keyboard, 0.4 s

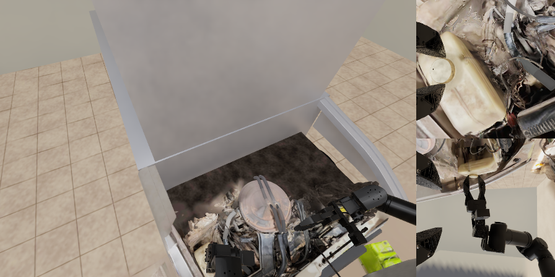R 358 845 219, -96 0 -30, 0 -100 0, 60. L 3 992 126, -17 98 6, -6 5 -100, 41. Camera 1758, 0 78 62, 100 0 0

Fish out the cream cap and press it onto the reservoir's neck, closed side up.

L> a2 r26 w3 z13
